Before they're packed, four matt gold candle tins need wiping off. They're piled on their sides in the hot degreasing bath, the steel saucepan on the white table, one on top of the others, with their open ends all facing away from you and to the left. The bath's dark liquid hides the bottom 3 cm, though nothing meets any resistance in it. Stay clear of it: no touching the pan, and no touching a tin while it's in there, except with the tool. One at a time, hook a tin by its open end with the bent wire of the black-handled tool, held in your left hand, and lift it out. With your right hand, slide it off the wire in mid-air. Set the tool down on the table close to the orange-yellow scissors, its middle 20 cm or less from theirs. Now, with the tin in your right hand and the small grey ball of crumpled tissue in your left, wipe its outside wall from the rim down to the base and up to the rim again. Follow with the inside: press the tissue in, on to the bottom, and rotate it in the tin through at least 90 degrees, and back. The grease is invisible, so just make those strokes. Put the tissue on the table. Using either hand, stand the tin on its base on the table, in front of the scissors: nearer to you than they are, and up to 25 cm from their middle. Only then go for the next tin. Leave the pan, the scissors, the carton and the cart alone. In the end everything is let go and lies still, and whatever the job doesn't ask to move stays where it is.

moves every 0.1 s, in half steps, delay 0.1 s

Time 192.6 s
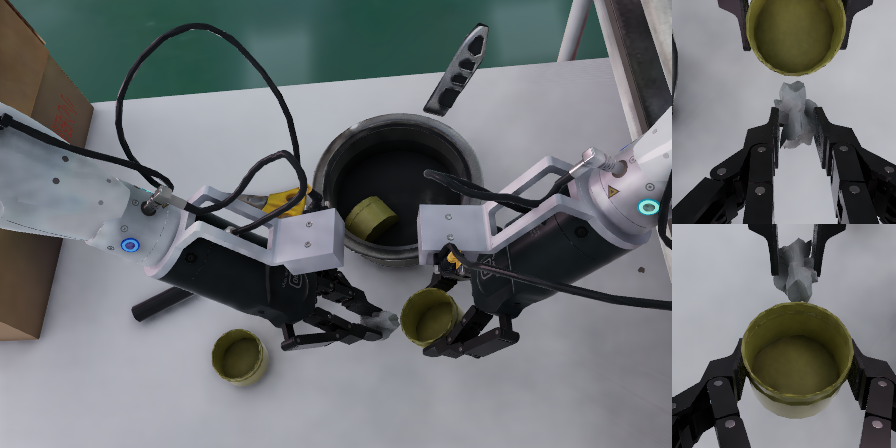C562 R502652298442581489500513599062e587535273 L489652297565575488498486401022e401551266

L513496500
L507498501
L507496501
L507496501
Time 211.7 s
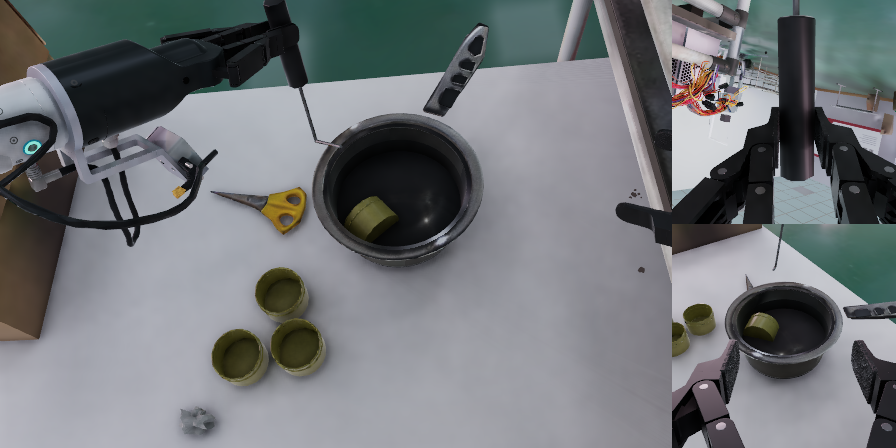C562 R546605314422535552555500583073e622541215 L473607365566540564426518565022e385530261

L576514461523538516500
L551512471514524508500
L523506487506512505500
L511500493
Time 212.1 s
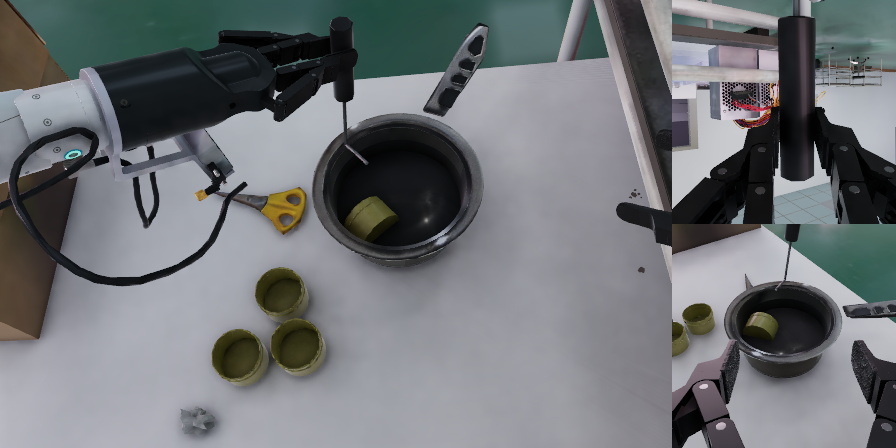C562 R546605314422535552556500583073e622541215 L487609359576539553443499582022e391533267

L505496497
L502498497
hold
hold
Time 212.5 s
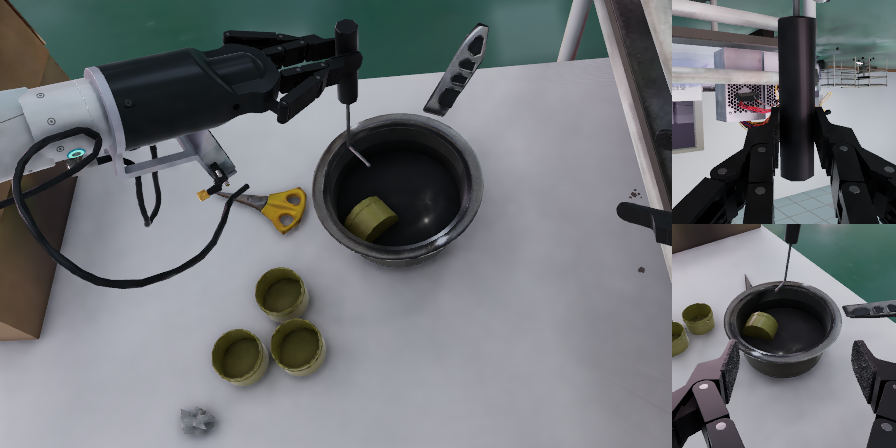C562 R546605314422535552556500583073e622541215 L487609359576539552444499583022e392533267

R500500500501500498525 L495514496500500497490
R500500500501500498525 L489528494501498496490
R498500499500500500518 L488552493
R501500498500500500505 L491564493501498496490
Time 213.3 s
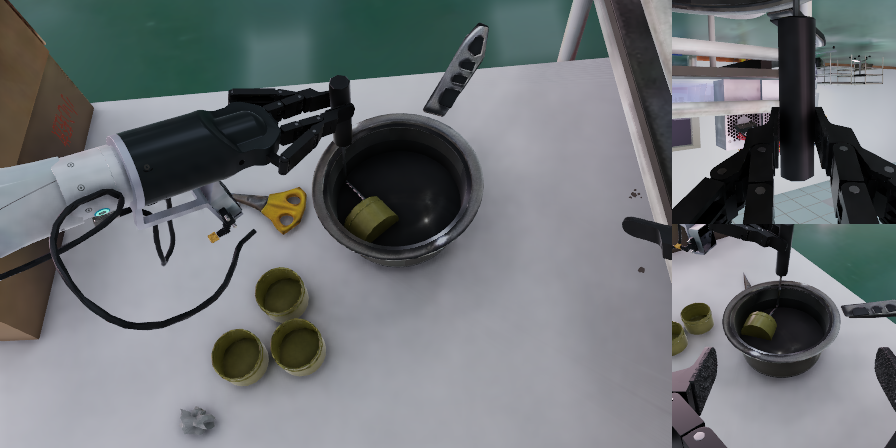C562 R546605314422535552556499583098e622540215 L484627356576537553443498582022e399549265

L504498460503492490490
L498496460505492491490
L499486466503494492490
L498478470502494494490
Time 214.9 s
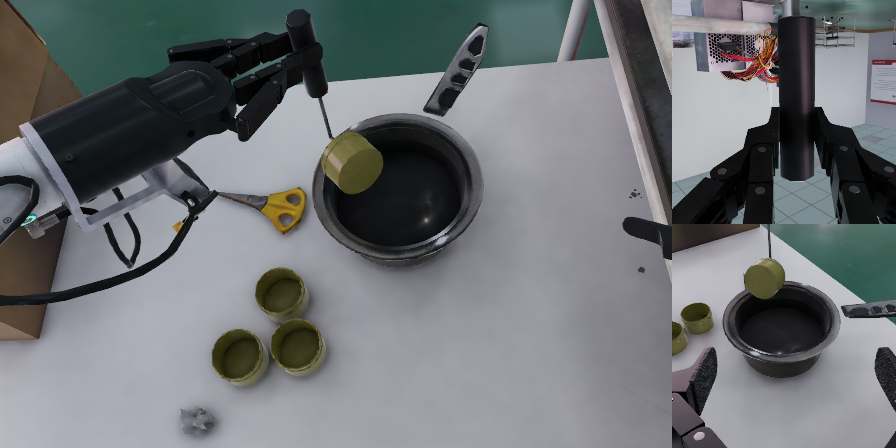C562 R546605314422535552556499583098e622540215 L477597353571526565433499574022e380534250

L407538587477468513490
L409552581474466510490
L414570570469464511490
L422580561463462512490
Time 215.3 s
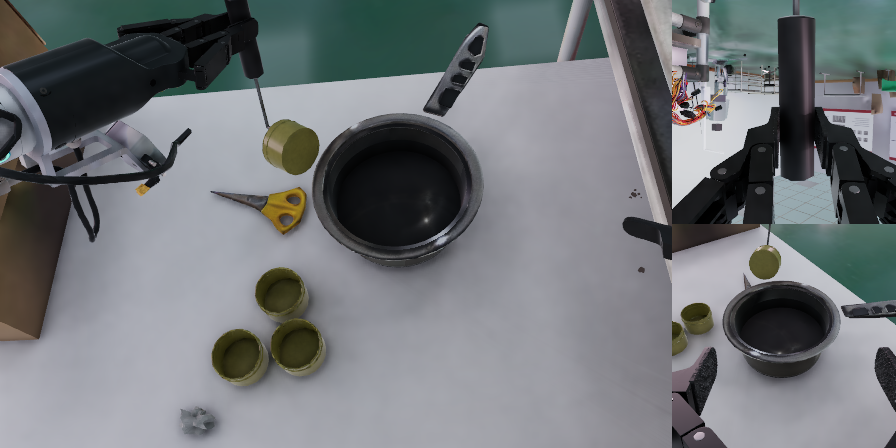C562 R546605314422535552556499583098e622540215 L457607370552544573417505556022e381529254

R489504501507496498500 L429576538456458511490
R478508503515494494500 L433570521454456510490
R449518503530488488500 L445554492455456505490
R428526504542482482500 L450542473456454504490
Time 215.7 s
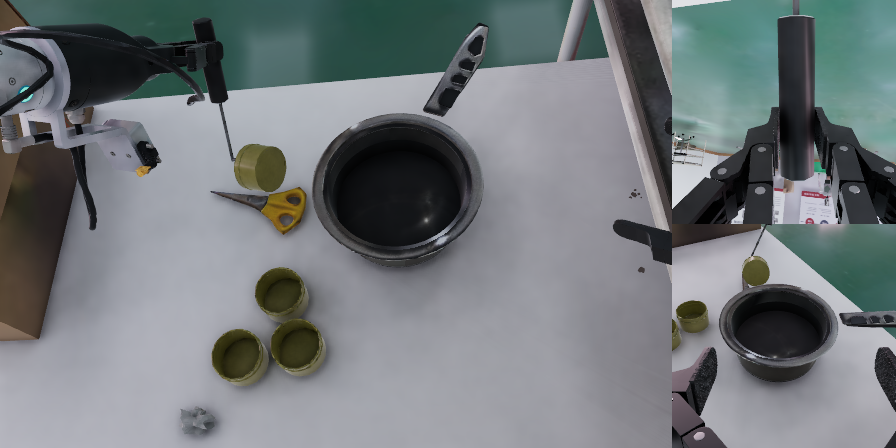C562 R543606315422533553552489584098e620543215 L441623377525570567404511524022e387525264

R411530504546480480500 L457528454457452499490
R407530506550480478500 L463518443460450496490
R404528506551482477500 L467512431463448492490
R404528506549482477500 L474508426467446487490
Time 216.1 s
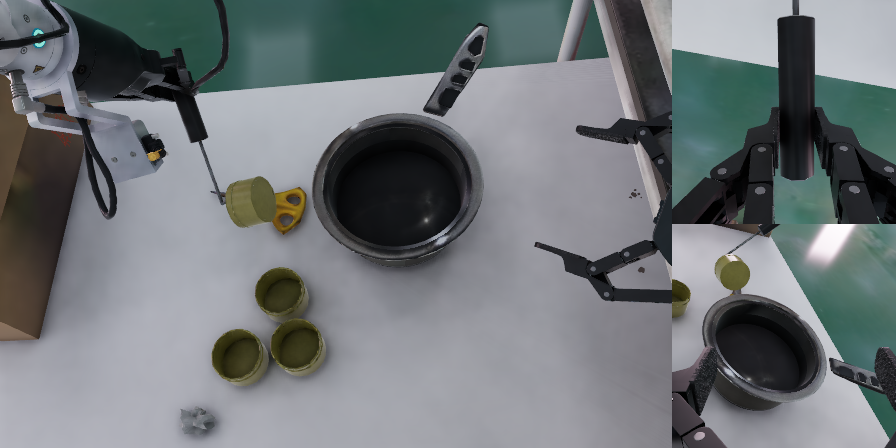C562 R527611316419528553535450579098e615554216 L431629366505587548402514484022e395520274

R402528505548482474500 L475504425470446484490
R403526508549482473500 L478500424472446481490
R399524505549484473500 L481498424476444476490
R398524507549484473500 L481496424477444474490
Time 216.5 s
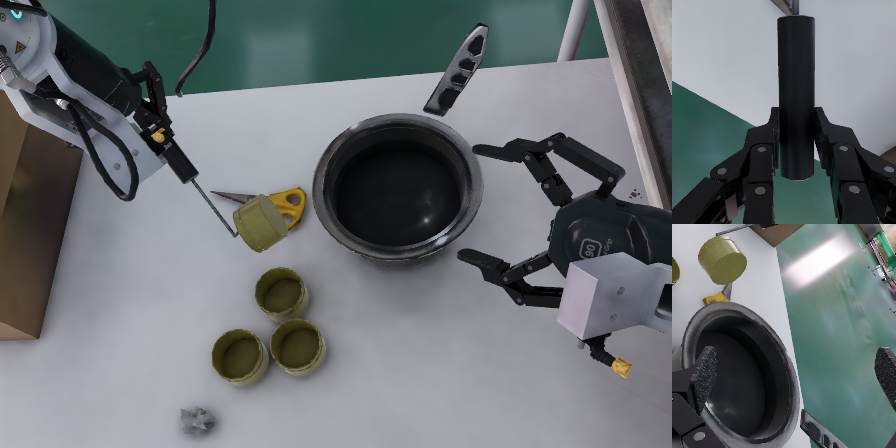C562 R508616317418525551511419558098e606565218 L426631350501596530419518444022e396516276

R398524504548484471500 L478496427481444472490
R398520507549484470500 L484494429482444471490
R398520504550484468500 L484494426483446469490
R396520503550484468500 L486494428483444466490
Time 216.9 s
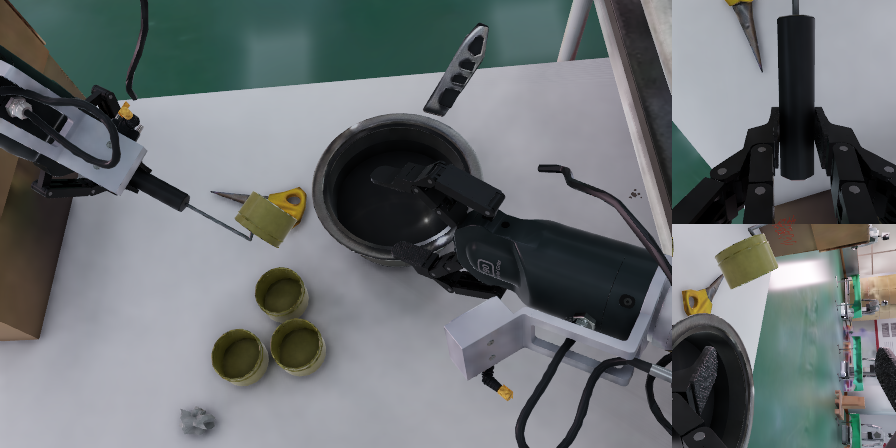C562 R489621318418525551486404524098e595574220 L422630335511598518453522415022e389515269

R402518502546486470500 L485494432483446469490
R405516502545486472500 L487492436485448470490
R430512501532490479500e446526504 L491492453490462477490e468512447
R452506500519494489500 L493496469494476485490
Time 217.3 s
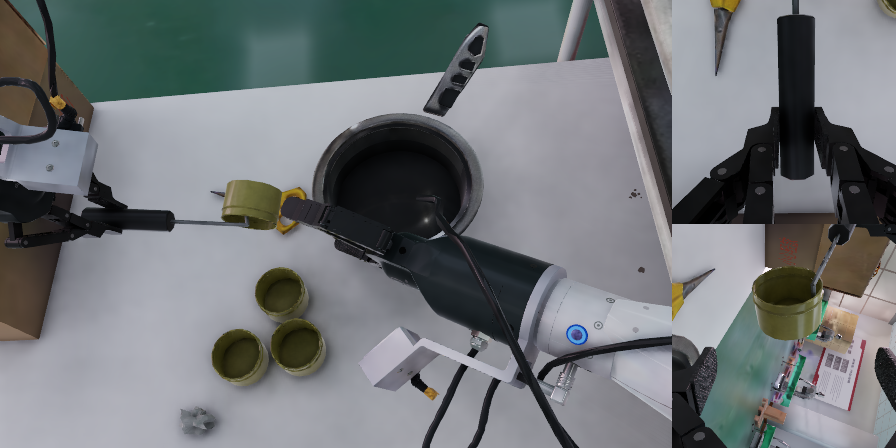C562 R471625318418526551464407490098e585581222 L419629322525596515492517402022e381516258

R478502503509498495500 L503496487496490492490
R490502500 L502498494
L504498501
L504498501
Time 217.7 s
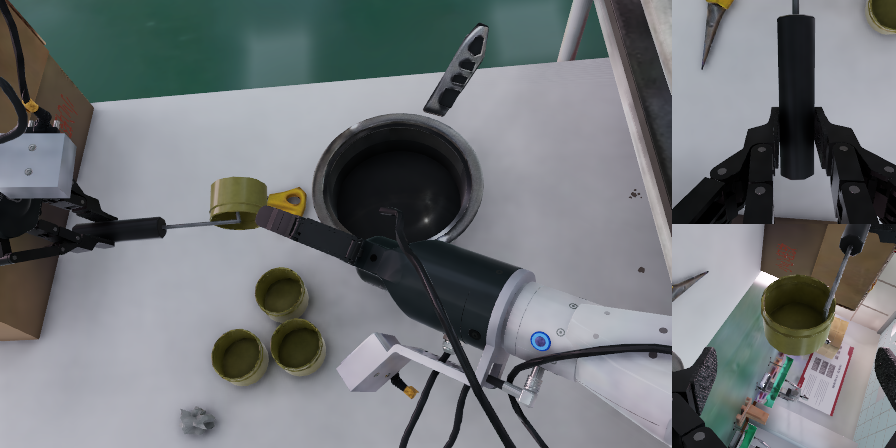C562 R466626318418526551461409484098e580583221 L418628319529595514500515401022e378517254

L504498501
L504498501
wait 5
R488502509
R476504514503502500500
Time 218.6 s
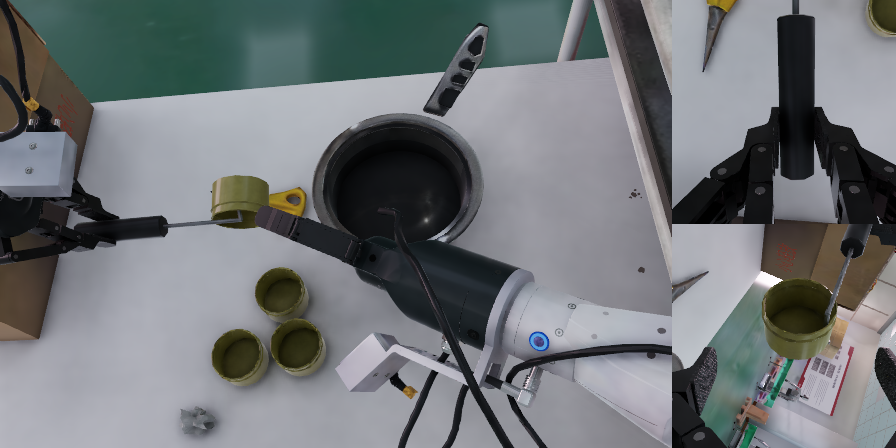C562 R466626318418526551461409484098e579583222 L419628319529595514500515401022e378517254

R459504524
R445506531502504501500
R444504532
R448504528
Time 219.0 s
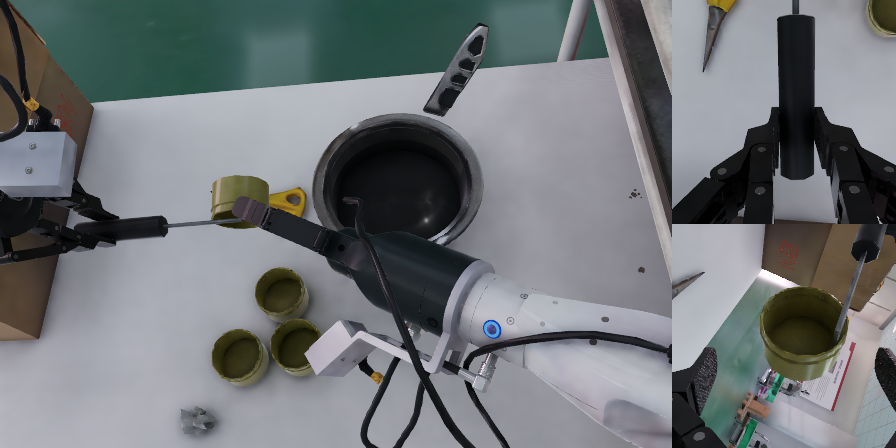C562 R460628322419526553460410484098e573585225 L419628319529595514500515401022e378517254

R461506523
R468500521
R481496511
R492494504
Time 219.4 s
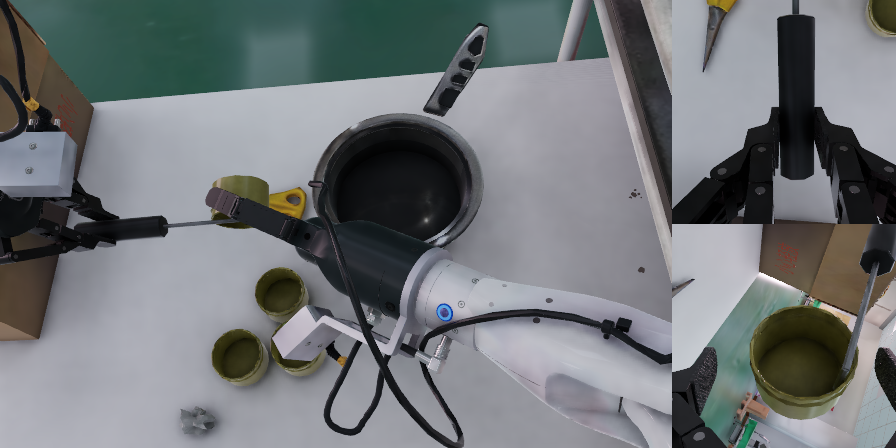C562 R451630327419526553460410483098e565586229 L419628319529595514500515401022e378517254

Re508496506
Re508496506
R505500504
R508502503
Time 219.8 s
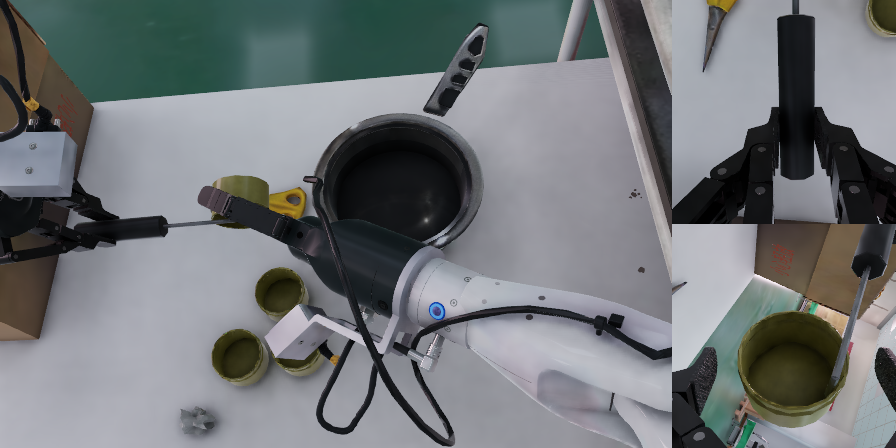C562 R450629327419525553461410483098e564586230 L419628319529595514500515401022e378517254

hold
hold
hold
hold
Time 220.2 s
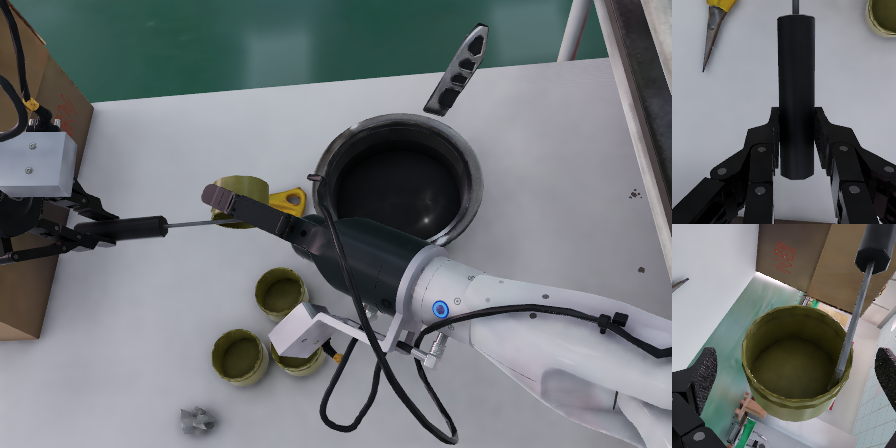C562 R450629328419525553461410483098e565586230 L419628319529595514500515401022e378517254

hold
hold
R500500503499500502460
R503500502496500502460
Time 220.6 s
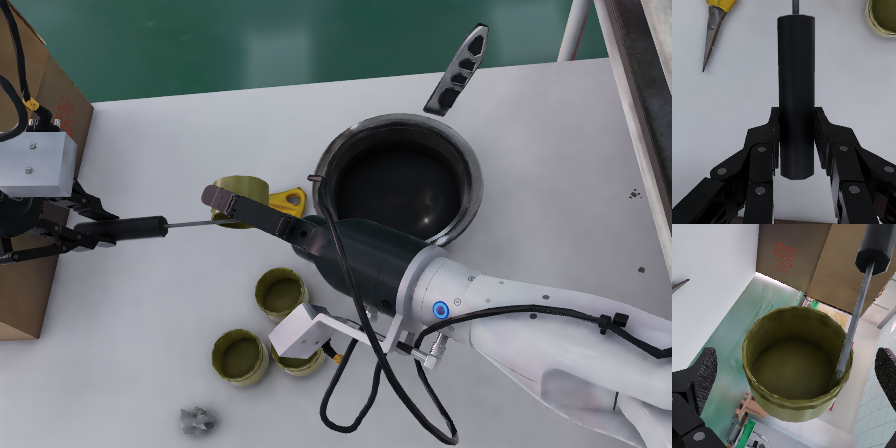C562 R451630327419526553461410483094e565586230 L419628319529595514500515401022e378517254

R500496503496500502464
R500498503500500500484
R502500501500500500492
R502500501500500500492
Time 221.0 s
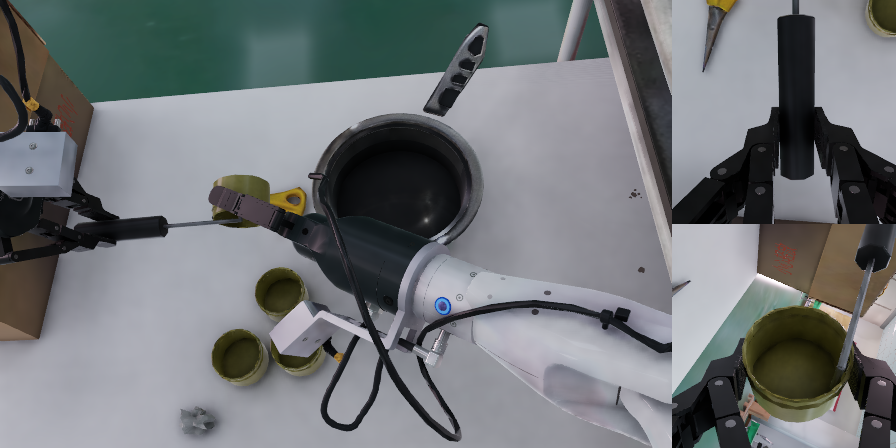C562 R451630328419526553461409485061e565585231 L419628319529595514500515401022e378517254

R500498513500502500492
R497494526500504500490
R497490543500508500490
R495486549500510500490
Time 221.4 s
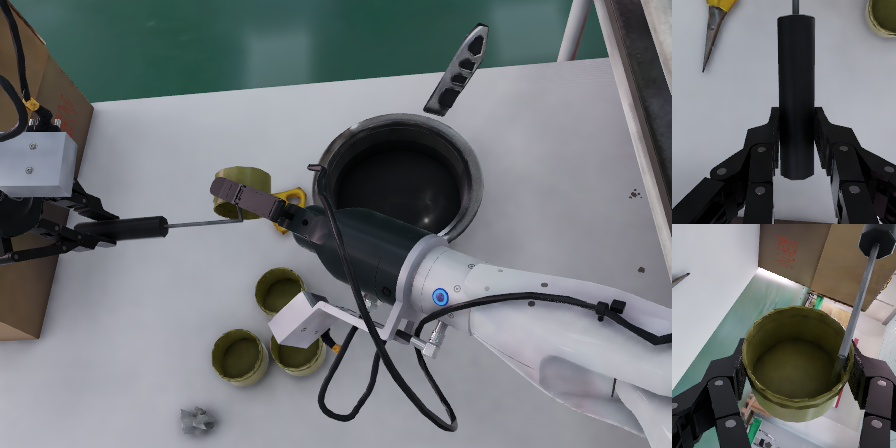C562 R451629331420526554461409486061e564585233 L419628319529595514500515401022e378517254

R487484549497508500490
R483486548496504499490
R473492537484492495490e520440610
R462500526473482492490e522404650
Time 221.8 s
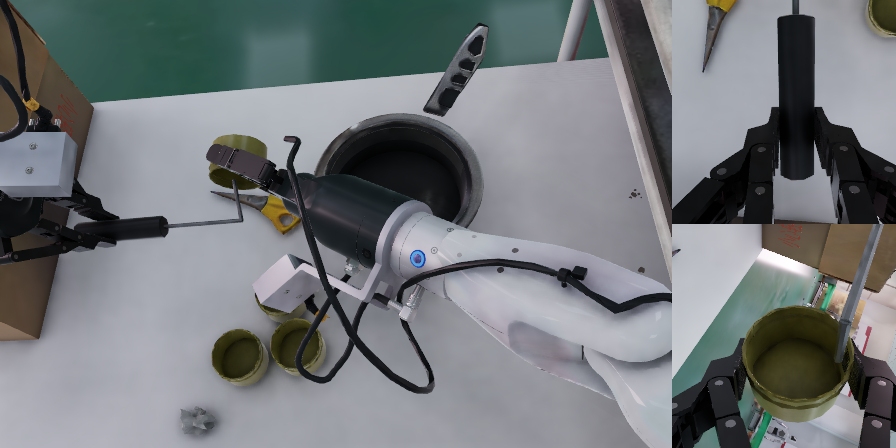C562 R450628340423528557460409490061e563583239 L419628319529595514500515401022e378517254

R479506511473484486490 L494504485496502499490
R485516486467488487490 L486508469491502498490
R502532443470490489490 L472518448485500496490
R520544426472496493490 L465528434481500495490
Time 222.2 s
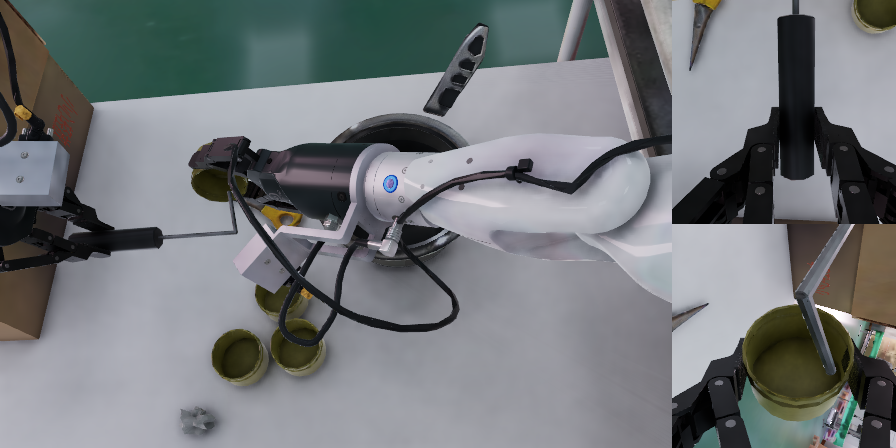C562 R444632337420546538454412510061e567563266 L417629315531595510498511401022e379518254

R546558412472502496490 L470554454478486498490
R569558422471506498490 L485576483480476500490
R585558427466510498490 L500604513489464501490
R587558421461514498490 L503624532495454506490
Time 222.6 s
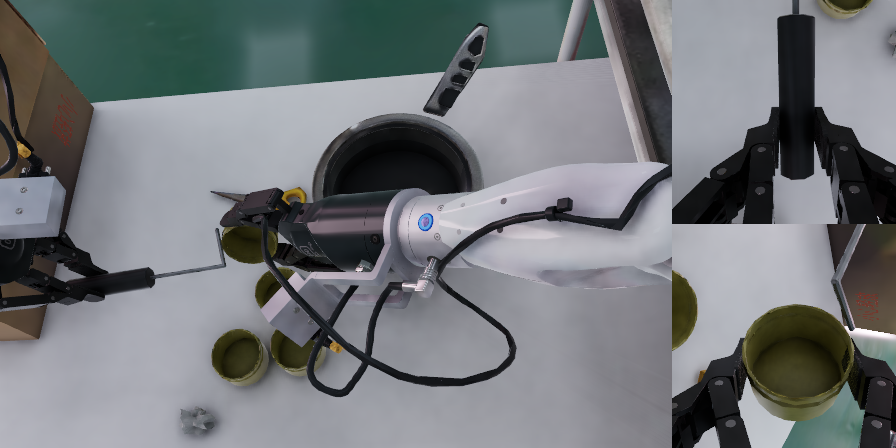C562 R453642321422555529452417529061e575557267 L412641308531595502511498401022e382523258

R590552424451518497490 L508624529499458507490
R595540437444522497490e548466497 L508614529501462508490
R592522458441526494490 L503586515501478506490
R585516460443524491490 L505562507500492503490
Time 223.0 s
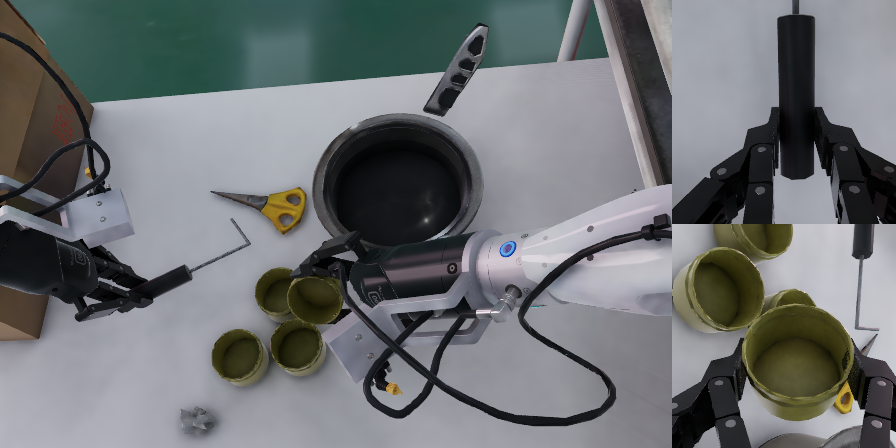C562 R469651308425564519458432560061e585553265 L413663314526596509539498408022e385532260

R577502476445528490490 L499542504
R575498485445532490490 L503532502
R568492487446534488490e497448523 L503516502
R564488484447534486490 L502506501
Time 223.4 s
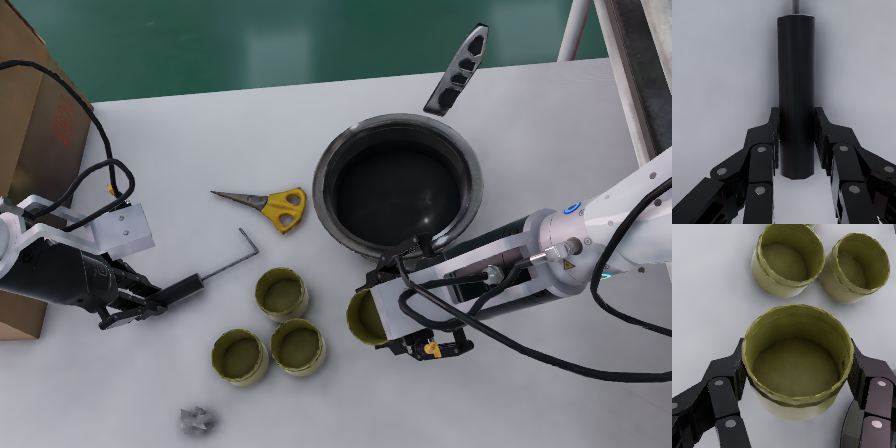C562 R488654301434575503474473593061e587540271 L414673314524596510542498409022e389538262

R558486484453530486490
R553486488456530485490
R533488490470522489490
R517490491482512494490
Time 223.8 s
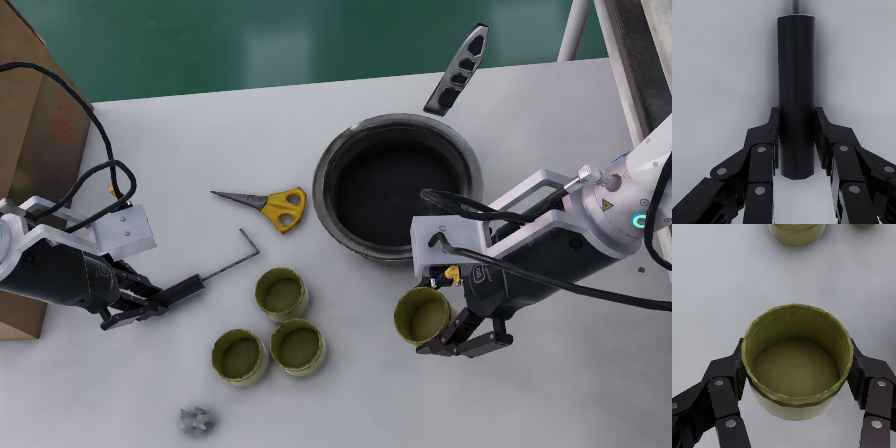C562 R500653299441580492496507600061e585532275 L414673315524596510543499409022e389539262

R506494492491504498490
R500496497
R494498498
R494498498
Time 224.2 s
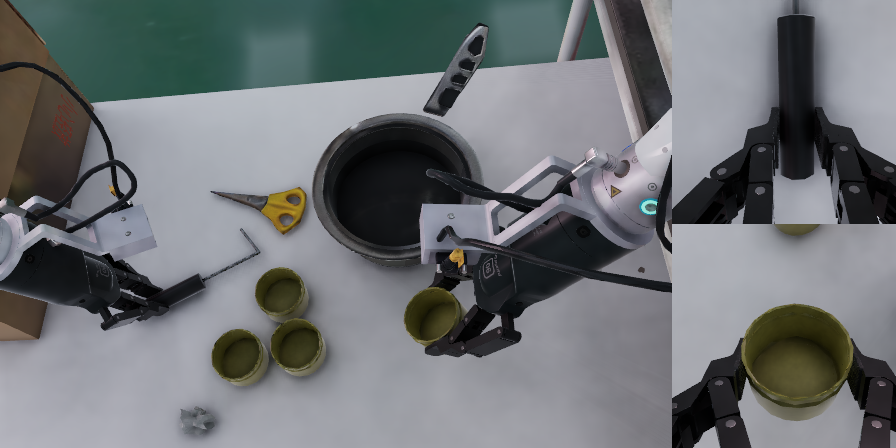C562 R502652298442581490500513599061e584530276 L414673315524596510542499409022e389539262

R494498498
R495498496
R497498498
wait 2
L500494500500500500539
L500486500500500500539
L497468498501502498530
L495458493500502500511
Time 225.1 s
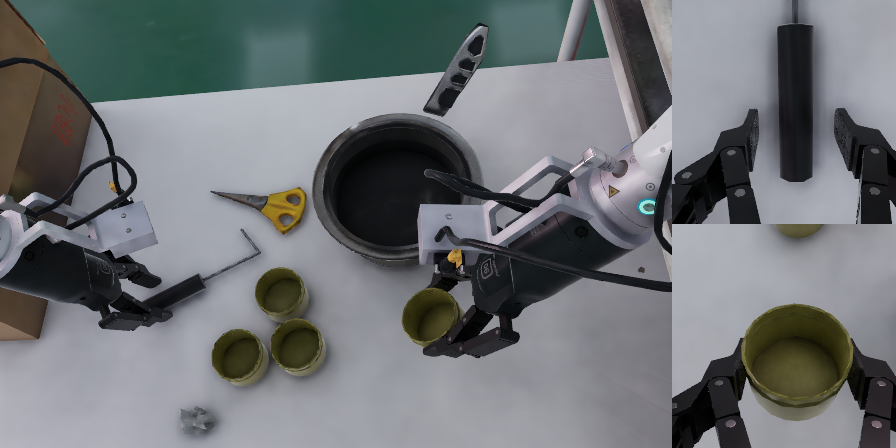C562 R502652298442581489500513599061e584530276 L415671315525596510542498409054e388538261

L503466474501508496500
L513478457500518490500
L522488423500524484500
L537486407502530478500
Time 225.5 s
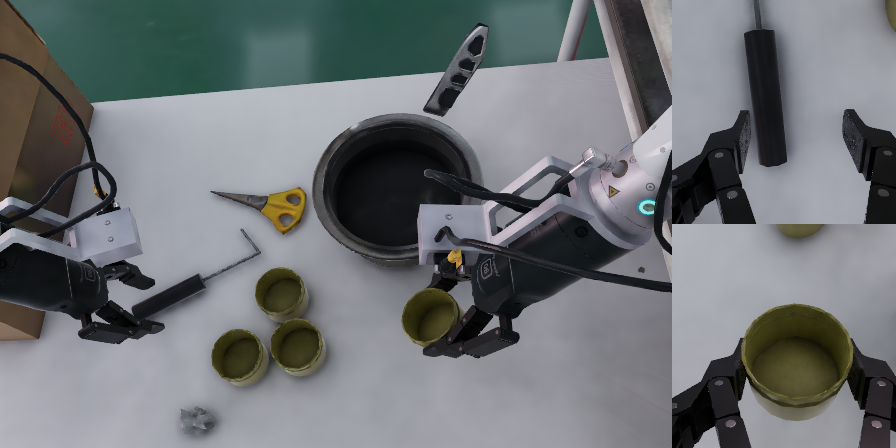C562 R502652298442581489500513599061e584530276 L416666310529595509535498406060e384534258

L541490390501534476500
L542490391501534476500
L539494398503528480500
L536496409505524481500
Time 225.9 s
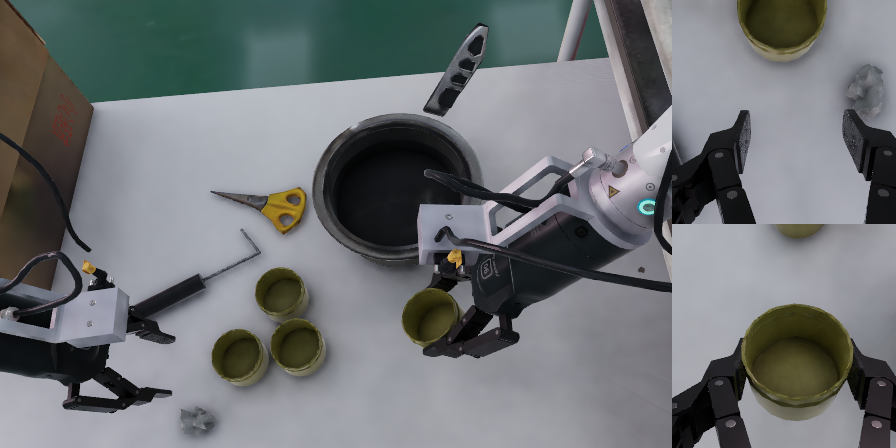C562 R502652298442581489500513599061e584530276 L426663288548588501507497400060e379536247

L523500434503518487500
L514502460501510493500
L507500485
L501500493
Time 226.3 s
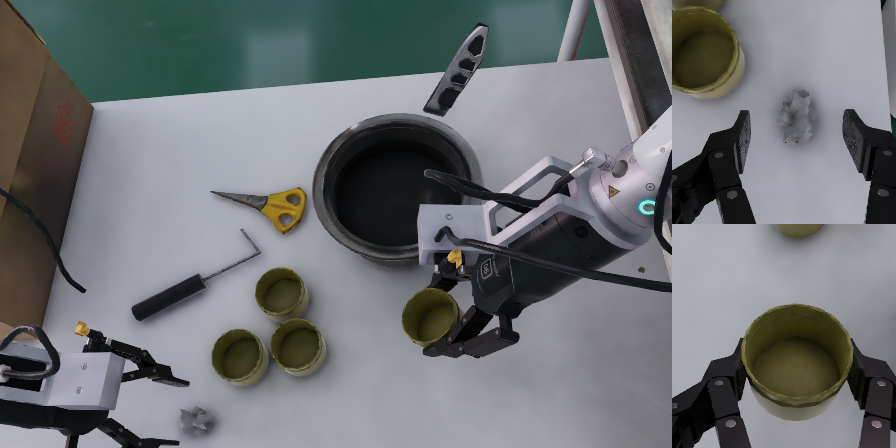C562 R502652298442581489500513599061e584530276 L431663277554584497495500400060e378537243

hold
hold
hold
hold
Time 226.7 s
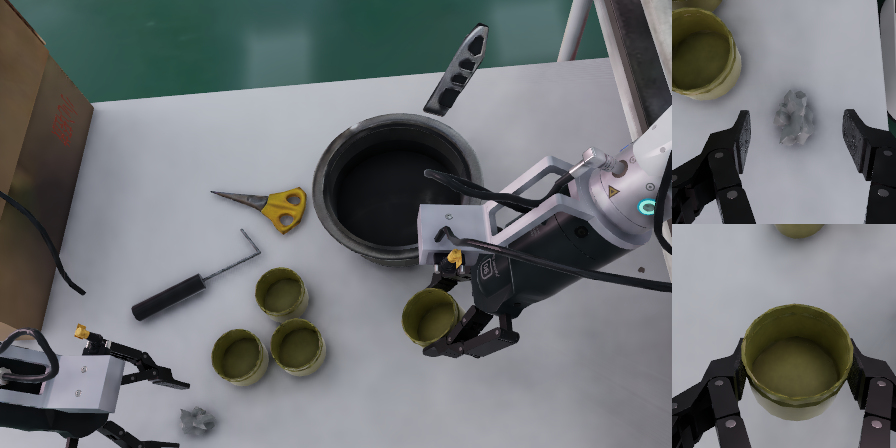C562 R502652298442581489500513599061e584530276 L431664276555584496494499400060e378538243

L501510498500500500494
L501522498500500500494
L503534500500500500489
L504538501500500500489
L504530498498500499489
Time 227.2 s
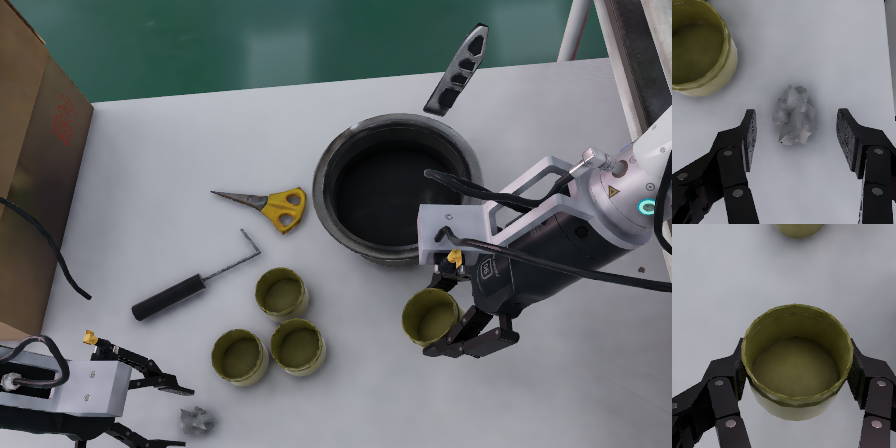C562 R502652298442581489500513599061e584530276 L431667276555584497494500400053e379540243

L504522498498500499489
L503510500500498500489
L503504500500500500489
L499500502500500500489
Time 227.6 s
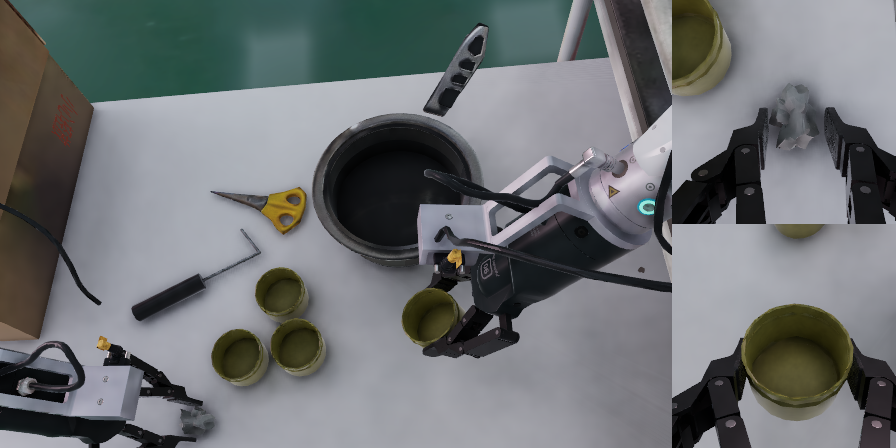C562 R502652298442581489500513599061e584530276 L431672275555584496494499400035e382544245

L500500503500500500489
L502500501500500500489
L502500501500500500489
L502484501500500500489
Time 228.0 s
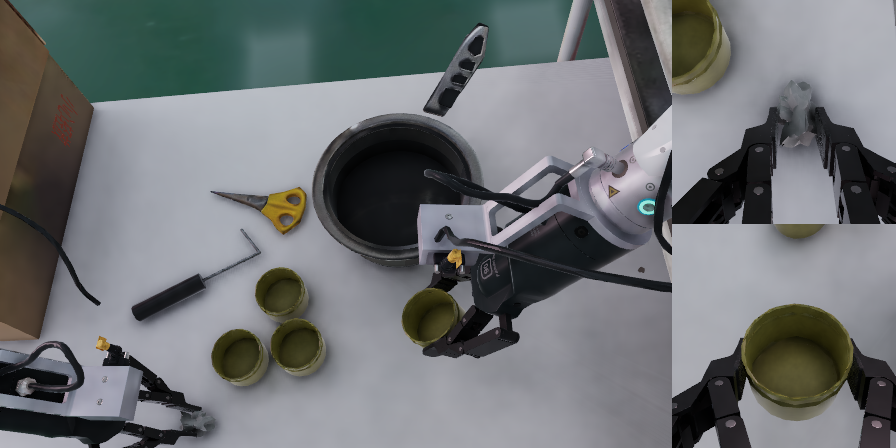C562 R502652298442581489500513599061e584530276 L431672275555584496495499400024e382544245

L502468501500500500494
L519460505498500496494
L541460506495502493494
L583458514492502491504
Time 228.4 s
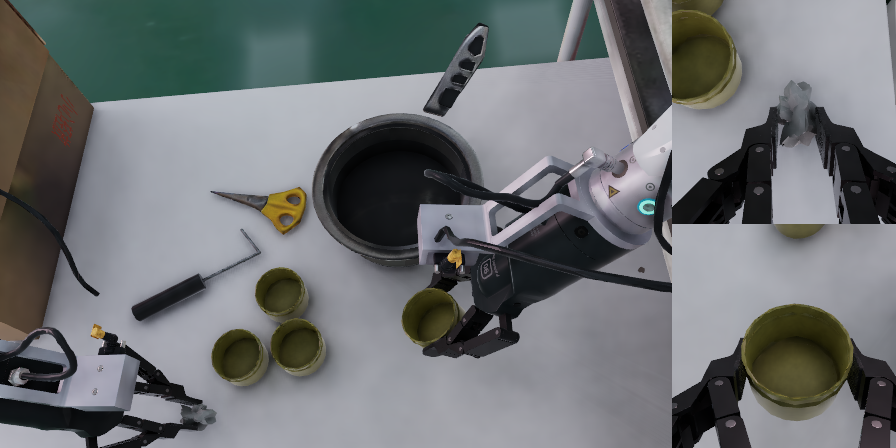C562 R502652298442581489500513599061e584530276 L435666277557582496495498400024e381541245

L610458522489502489500
L624464536491502488500
L621472544492500491500
L621478547495500493500
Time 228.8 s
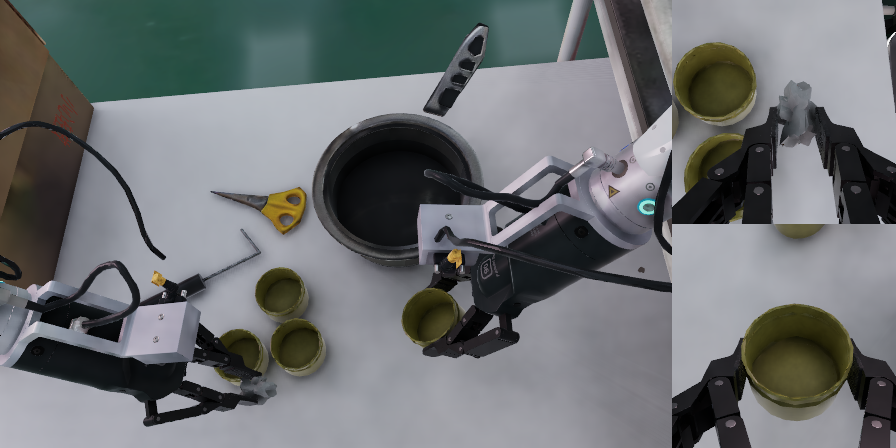C562 R502652298442581489500513599061e584530276 L457658283563577490496491400024e385542253

L620480551495500493500
L614482549495500496500
L605484547496498499500
L575490531
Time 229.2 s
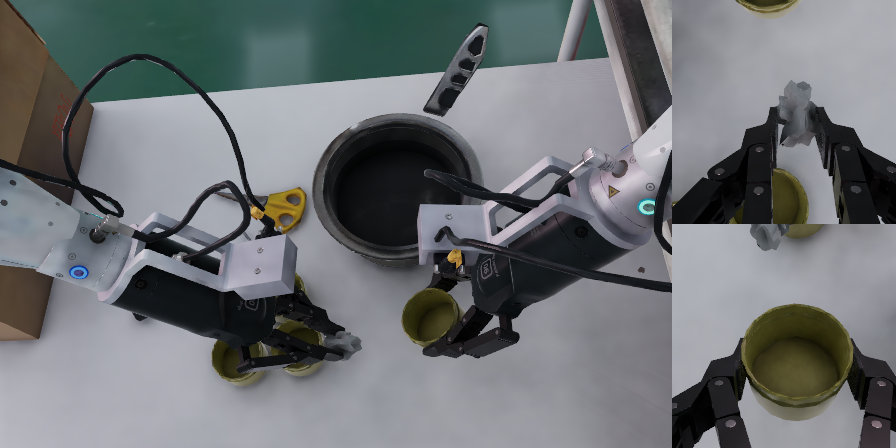C562 R502652298442581489500513599061e584530276 L481653294566575488498487401024e395545265

L546494519
L516502505
L505502504
L496504499
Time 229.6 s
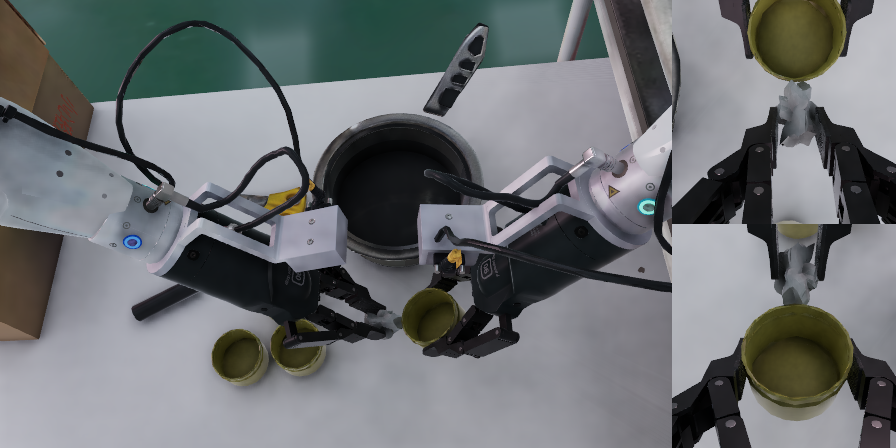C562 R502652298442581489500513599061e584530276 L490652297566574488497487401024e400545270

L497502498
L497502498
L497502498e501508496
hold
hold
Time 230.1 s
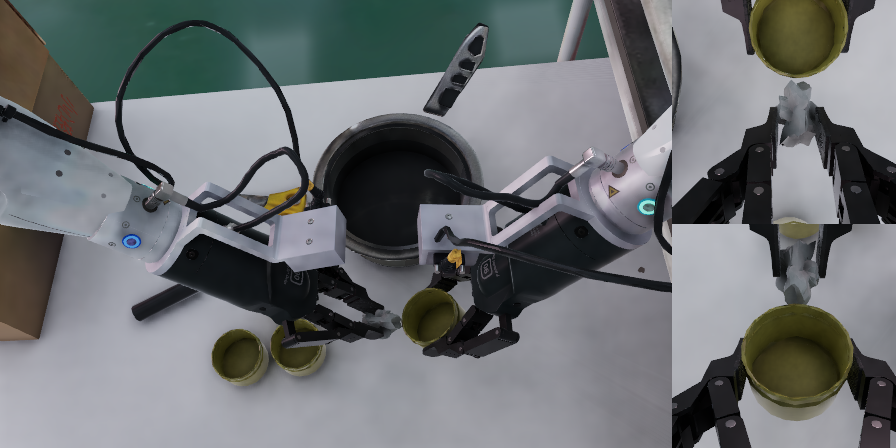C562 R502652298442581489500513599061e584530276 L489652298566575488497487401024e400545269

hold
hold
hold
hold
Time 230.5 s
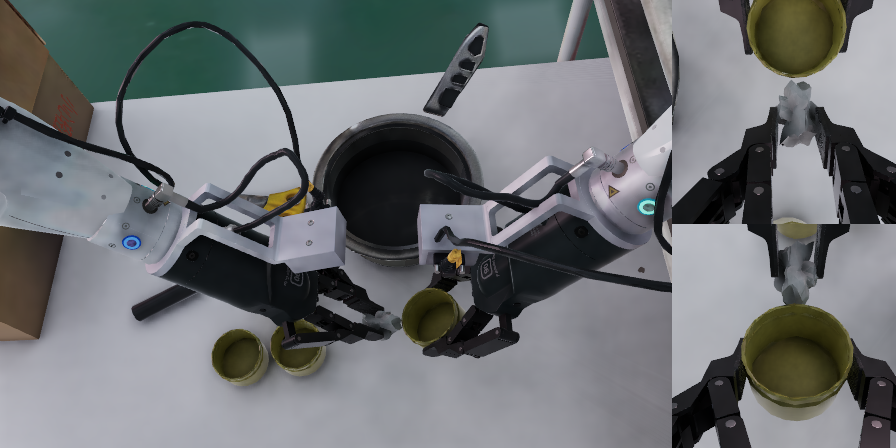C562 R502652298442581489500513599061e584530276 L489652297566575488497487401024e400546269

hold
hold
L507500501498498499490
L516498500
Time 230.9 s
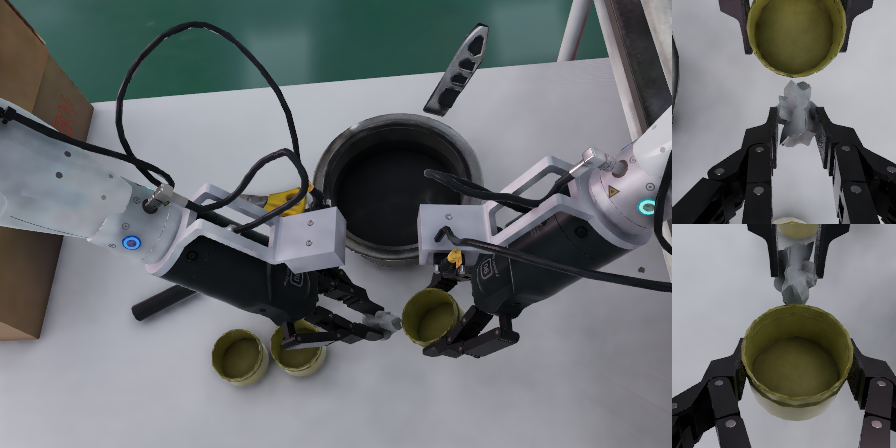C562 R502652298442581489500513599061e584530276 L489652297566574488497486401024e400546269

L516496500
L510496500
L506496502
L506494502
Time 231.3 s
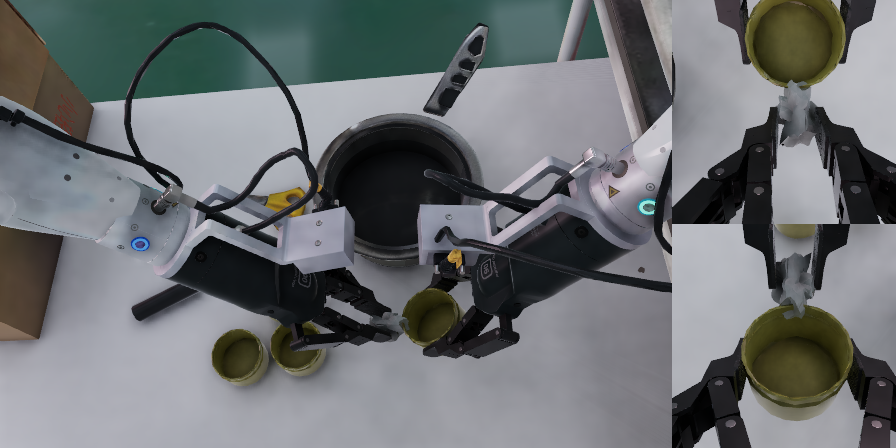C562 R502652298442581489500513599061e584530276 L491652297566574488498486401024e401546269

L506494502
L505494504
L508500503
L510504503
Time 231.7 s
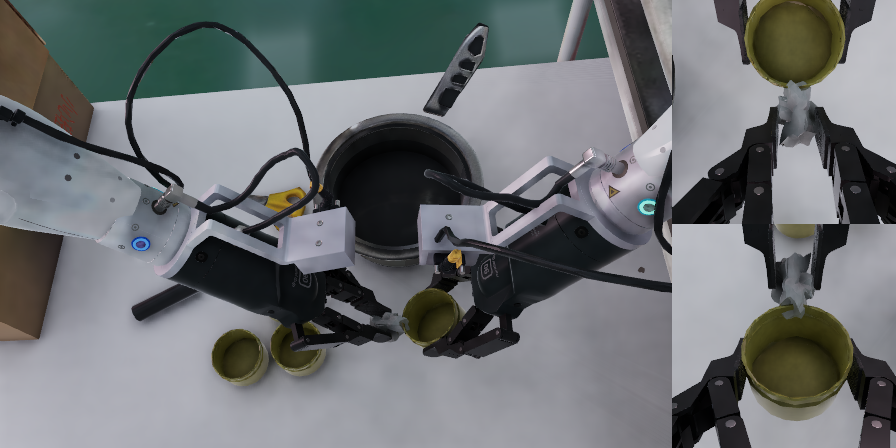C562 R502652298442581489500513599061e584530276 L491652297566575488498486401024e401546269

L514514501
L517520498
L518524496
L518524496
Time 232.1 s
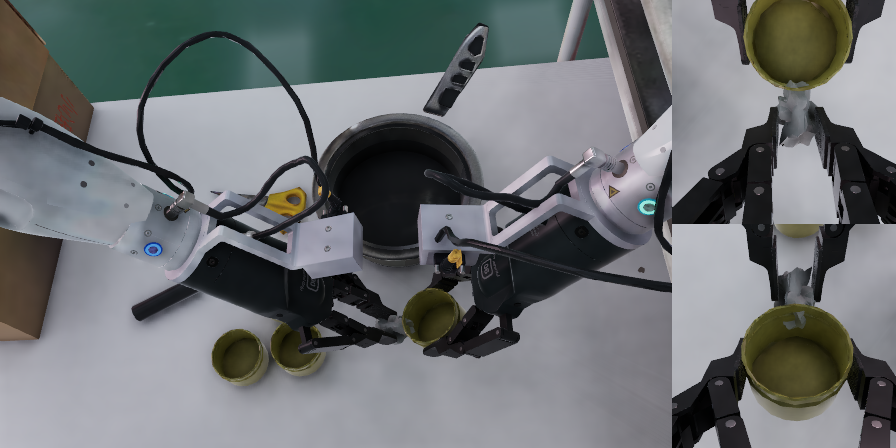C562 R502652298442581489500513599061e584530276 L493655297566575488498486401024e403548269

L517520498
L516516500
L513508500
L510502500
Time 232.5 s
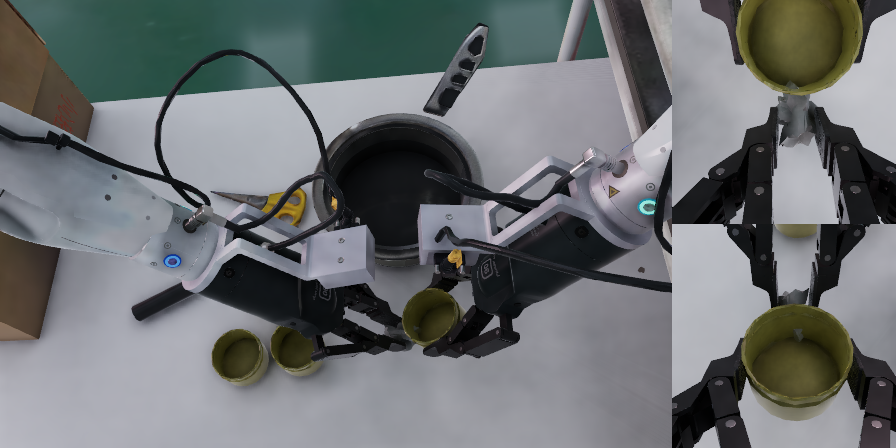C562 R502652298442581489500513599061e584530276 L495660296566575488498486401023e405551269

L503490502
L499482504
L493474505
L492470507
